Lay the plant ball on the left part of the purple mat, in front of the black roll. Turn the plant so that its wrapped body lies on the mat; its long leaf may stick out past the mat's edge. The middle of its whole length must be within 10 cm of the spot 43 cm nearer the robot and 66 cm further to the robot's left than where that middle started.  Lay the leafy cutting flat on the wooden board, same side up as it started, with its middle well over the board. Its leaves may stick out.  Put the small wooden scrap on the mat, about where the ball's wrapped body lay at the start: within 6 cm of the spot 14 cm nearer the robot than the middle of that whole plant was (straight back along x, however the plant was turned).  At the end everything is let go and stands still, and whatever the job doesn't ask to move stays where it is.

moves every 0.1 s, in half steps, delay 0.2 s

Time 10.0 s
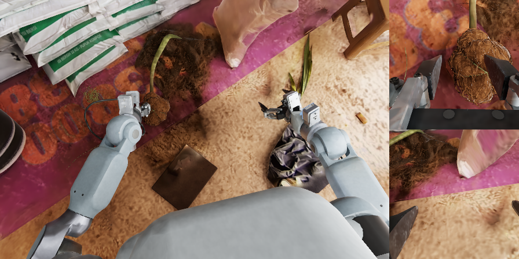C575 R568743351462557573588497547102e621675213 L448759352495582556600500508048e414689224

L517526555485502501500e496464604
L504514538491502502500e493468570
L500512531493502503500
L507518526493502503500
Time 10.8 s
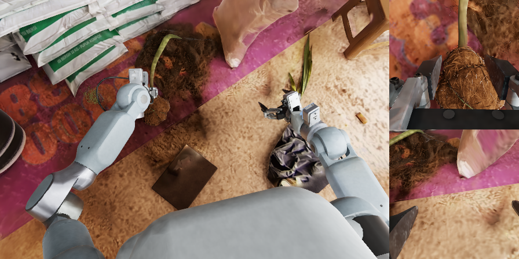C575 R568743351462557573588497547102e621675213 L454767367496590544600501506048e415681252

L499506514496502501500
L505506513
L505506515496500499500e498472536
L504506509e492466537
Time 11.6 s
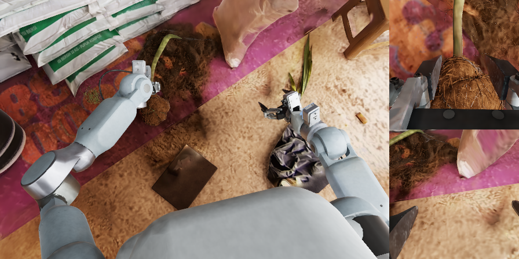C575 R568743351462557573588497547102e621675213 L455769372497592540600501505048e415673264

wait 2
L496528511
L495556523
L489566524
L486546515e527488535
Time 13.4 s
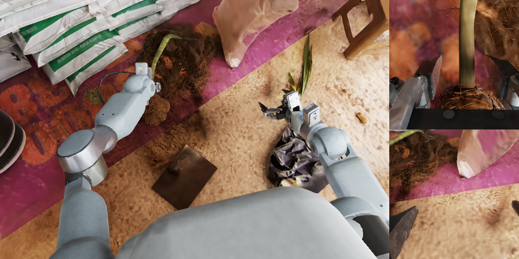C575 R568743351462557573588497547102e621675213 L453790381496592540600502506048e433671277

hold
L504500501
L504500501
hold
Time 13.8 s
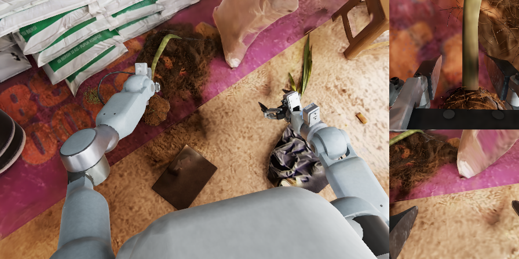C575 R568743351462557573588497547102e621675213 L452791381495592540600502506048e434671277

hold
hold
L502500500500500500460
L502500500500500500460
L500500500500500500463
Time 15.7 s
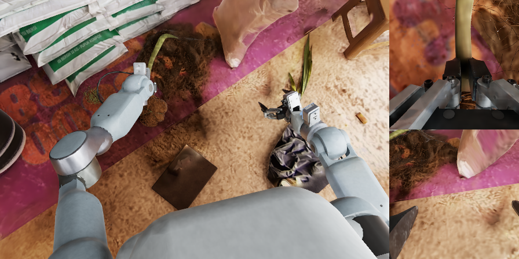C575 R568743351462557573588497547102e621675213 L450786379493592539600504507008e427670274

L517472432503494495493
L508490424499492496493e452494459
L505492456e468486485
L498494461500494500493
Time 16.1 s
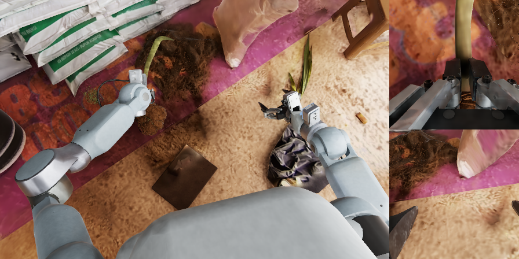C575 R568743351462557573588497547102e621675213 L450776366493592539599502513008e411670263

L489492448502486500493
L481500428500484500493
L498500454498492498493
L495498458500490498493
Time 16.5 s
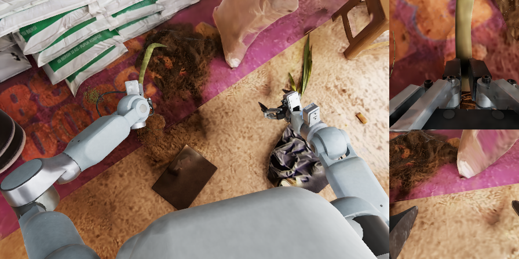C575 R568743351462557573588497547102e621675213 L446775355489591539598503521008e405669257

L482494449502482498493
L476502429498480498493
L493500456498490498493
L488496461500488498493
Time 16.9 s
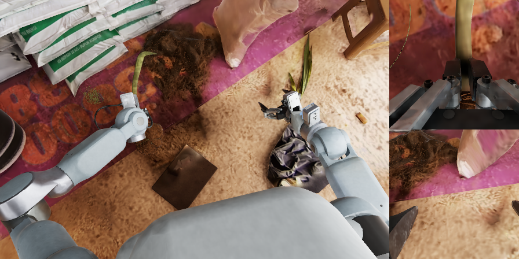C575 R568743351462557573588497547102e621675213 L442776344485591538595503531008e400669249

L476494450500478498493
L470500432498476500493
L490500459500488500493
L488498461500486498493e493508466
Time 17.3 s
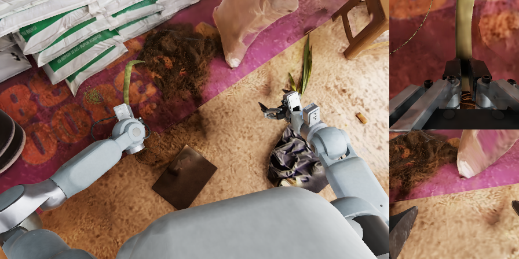C575 R568743351462557573588497547102e621675213 L437775334481592535590503543008e397669242

L474496449500476498493
L468500442500474500493
L473500443500474500493
L470498440500472498493
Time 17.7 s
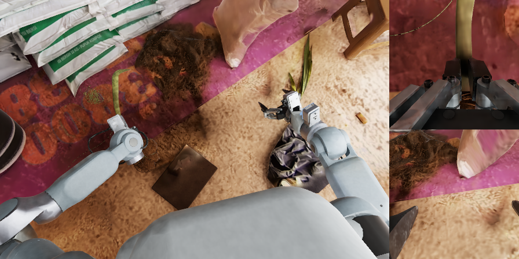C575 R568743351462557573588497547102e621675213 L431775324476592532583503555008e394670235

L474500451500478498493
L471500453498476500493
L467498446500470498493
L474498460500478498493
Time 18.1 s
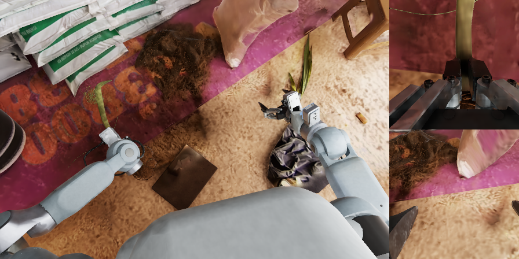C575 R568743351462557573588497547102e621675213 L425775313470591527572502570008e392669228

L472500457498476500493
L465498454500468500493e497502467
L473500464500478500493e498502471
L474500462500476498493
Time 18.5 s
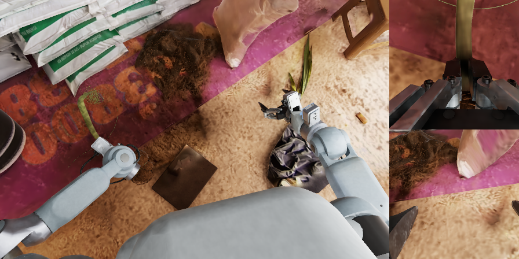C575 R568743351462557573588497547102e621675213 L417775303466592521557502582008e390668222

L465498454500468498493
L452498447498464500493
L456500450500462500493
L454498455500462500493
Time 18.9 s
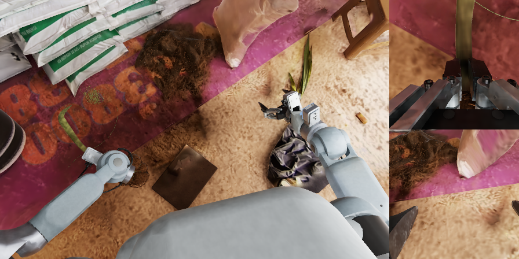C575 R568743351462557573588497547102e621675213 L410775294463592514538502592008e389667217

L457500454498464500493
L452498459500462502493
L452500459500462500493
L451500461500462500493e505504468
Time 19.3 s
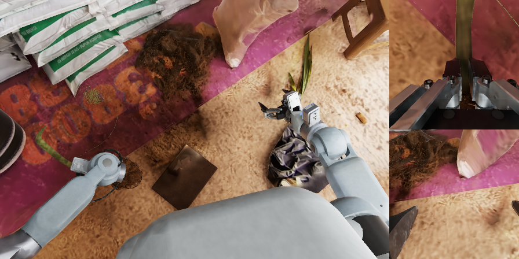C575 R568743351462557573588497547102e621675213 L401775284460592503512502599008e388666212

L449500462500462502493e507508467
L453502463500462500493
L455502464500462498493
L448498466500462500493
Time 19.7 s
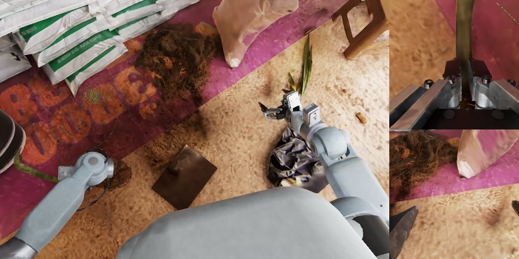C575 R568743351462557573588497547102e621675213 L391775275461592492485502599008e388665207

L445498470500462502493e509508477
L447500470500460502493e513514476
L450502467500460500493
L448502468500462498493
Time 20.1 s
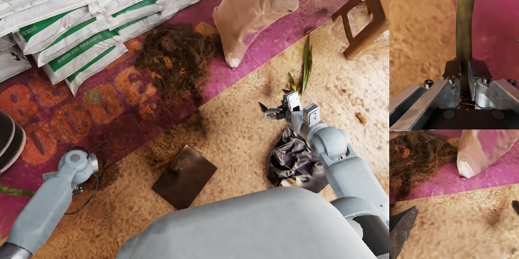C575 R568743351462557573588497547102e621675213 L381775268464591482459502591008e389665203

L443500469500462500493
L437498470500460502493e524526483
L445502470500458500493
L441502471500460500493
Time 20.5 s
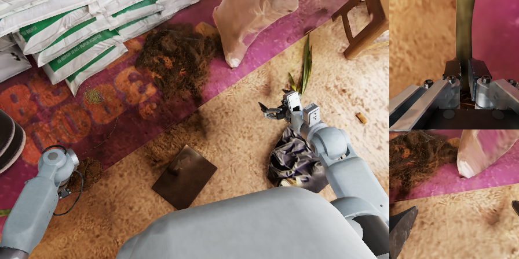C575 R568743351462557573588497547102e621675213 L370775261470591473436502577008e391668200

L437502470502460498493
L435504470502460498493
L433506469500462500493
L459504481500476500493
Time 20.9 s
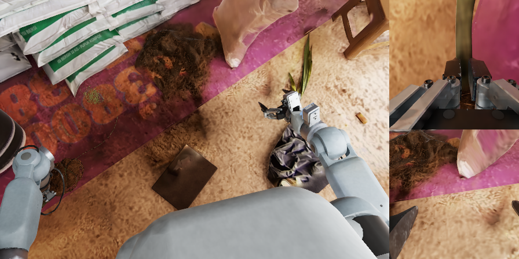C575 R568743351462557573588497547102e621675213 L358775255479592466418502557008e394672200

L462518486500478500493
L461532483500476498493
L455534480500476498493
L472522488500484500493
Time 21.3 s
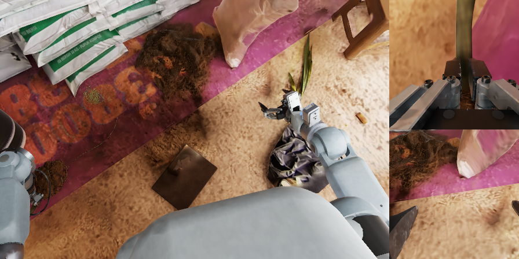C575 R568743351462557573588497547102e621675213 L348778250485592463409502541008e395674203

L487524493500490500493
L490528498500494498493
L491528496500494498493
L492522498500494500493e518518520
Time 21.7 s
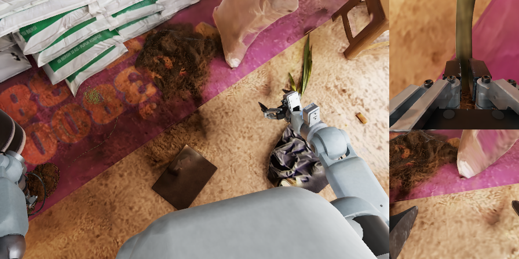C575 R568743351462557573588497547102e621675213 L342783247489591461405502532008e397676209

L498518500e519518518
L502514500502494498493
L502514502
L502514502
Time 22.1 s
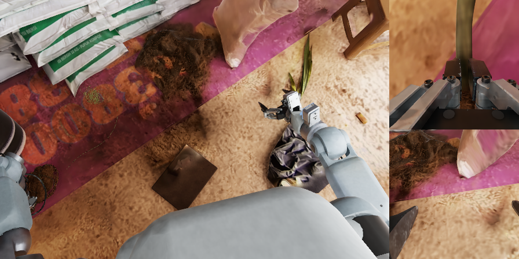C575 R568743351462557573588497547102e621675213 L341787246489591460404502529008e400679213

L501516504
L503516505
L505510505
L505506505
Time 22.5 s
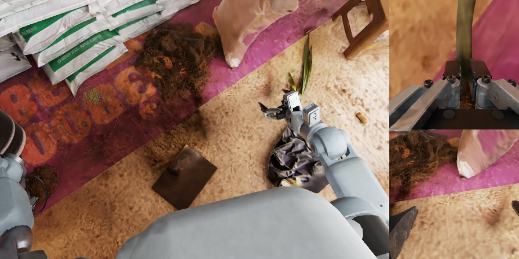C575 R568743351462557573588497547102e621675213 L340789246490591461404501528008e400680214

L505504505
L505504505
L505502505
L505502505
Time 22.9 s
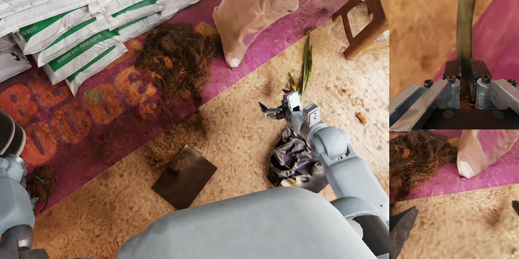C575 R568743351462557573588497547102e621675213 L340790246490591461404501528008e401680215

L505502505
L503502503
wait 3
L500500500500500498535
L500500500500500498535
L498494498500500500527
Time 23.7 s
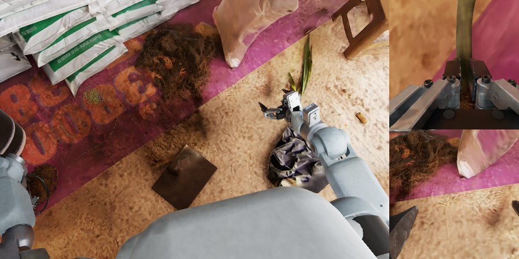C575 R568743351462557573588497547102e621675213 L341791246490592461404502528011e401680215

L499490496498500500510
L498472500
L497454505
L497426514
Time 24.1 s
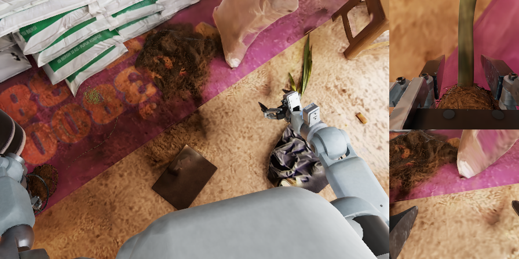C575 R568743351462557573588497547102e621675213 L342789247492592461404503528041e400680214

L501408516e479476463
L499398522e463456463
L498402526509506496500
L490440510506508499500
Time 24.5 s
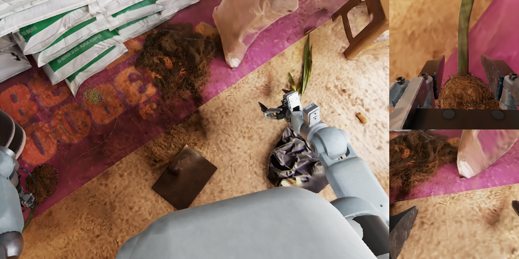C575 R568743351462557573588497547102e621675213 L342774250492592461404503527042e396675209

L493482494
L506504493
hold
hold
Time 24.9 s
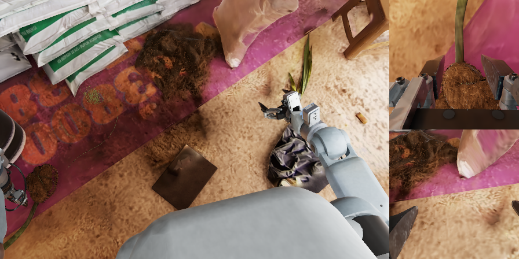C575 R568743351462557573588497547102e621675213 L342764252492593464405503530042e390667204

hold
R523518507492510498468
R546538516482518498468
R541530517486516499476
R545528520488516497493
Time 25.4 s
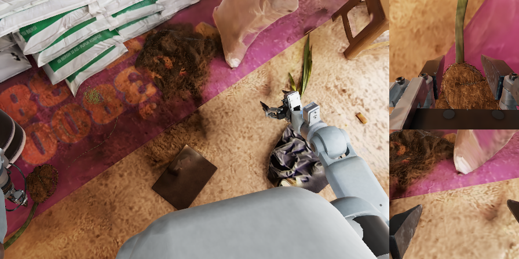C575 R570746351466561572590499544085e620676213 L342764252492593464405503530042e390667204

R551540519482520498500
R543530518486516499500e508504530
R543528519488516497500e513498535
R552542517482518496500
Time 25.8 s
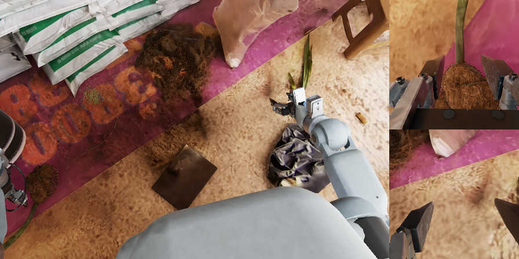C575 R580753354475569568595503532071e618679218 L342764252492593464405503530042e390667204

R540534515484516499500
R541532517486516497500
R547540518482520498500e510500549
R539532517486516499500e522488548
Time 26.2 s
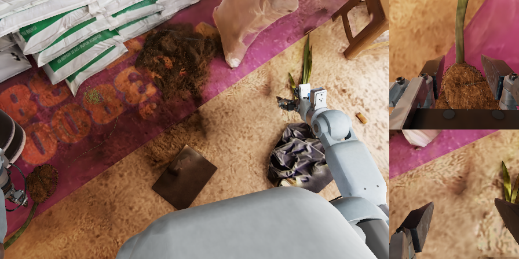C575 R589760357485577562598503520071e619681225 L342764252492593464405503530042e390667204

R546532516487514495500
R550544515480518496500
R542534515484514497500e530474562
R547530518487514495500
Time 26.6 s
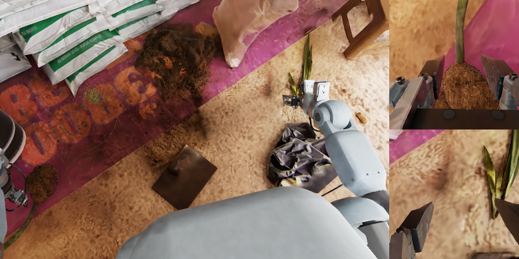C575 R597768360493584554600505506071e621680234 L342764252492593464405503530042e390667204

R543538511484516497500
R542534513484514497500e515476563
R527518510493508496500e517474545
R525514509495506497500
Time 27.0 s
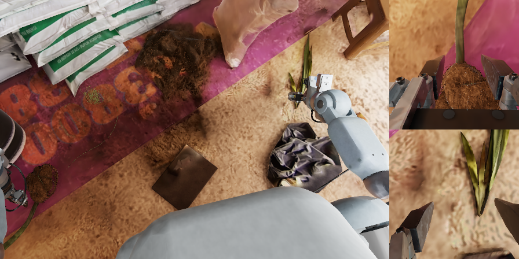C575 R606774363500589545600503495071e625676246 L342764252492593464405503530042e390667204

R522520505490506498500
R523518507492508498500
R515514505494506499500e506486530
R512514503494506499500e510480529
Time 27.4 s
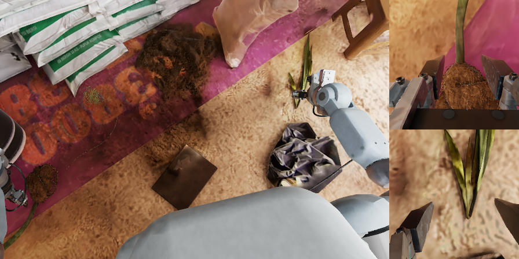C575 R611778365503592540599501489071e626673253 L342764252492593464405503530042e390667204

R517508506497504497500
R515508505496504499500
R514510503496504499500
R507510504496504499500e508480528
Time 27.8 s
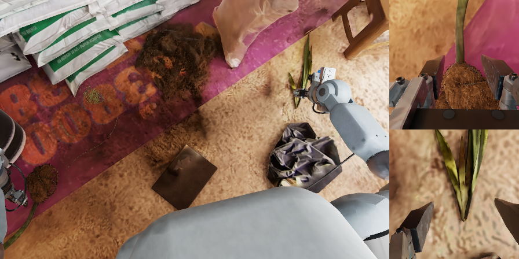C575 R614780366505593536599500485071e627671258 L342764252492593464405503530042e390667204

R502508500e511478523
R510500500
R504500499
hold
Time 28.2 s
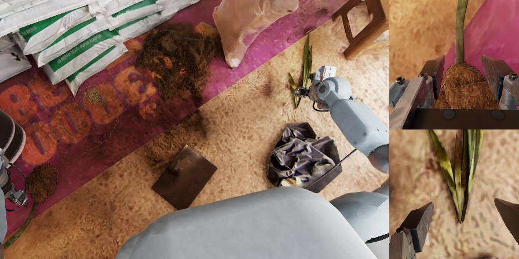C575 R615781366506594534599500483071e627669262 L342764252492593464405503530042e390667204

hold
R502528502500502500500
R499550504
R494556499498504502500
R498532500e495494523
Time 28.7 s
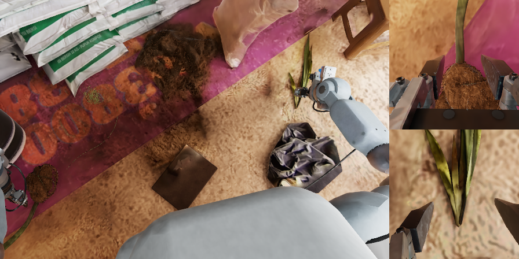C575 R615784367507594535598499483071e626670263 L342764252492593464405503530042e390667204

R501522506e500488529
R508522510
R503526507
R499524506
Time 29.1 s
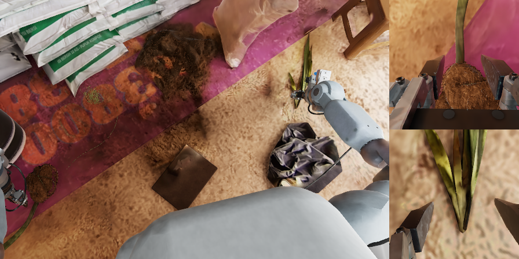C575 R615791367507594534598500481071e623671267 L342764252492593464405503530042e390667204

R499518506
R499514506e498492520
R497514505e497490522
R505514503
